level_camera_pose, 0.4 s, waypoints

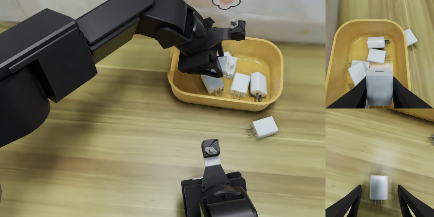R 83 705 161, -8 85 52, 99 0 16, 58. L 114 664 394, 61 79 -8, -14 1 -99, 35. Camera 763, 0 91 41, 100 0 0
R521676290492585552599500516058 L528666349561579492486501401035

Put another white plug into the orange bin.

R521677290492586551599500516059 L530667348561579491487500401020
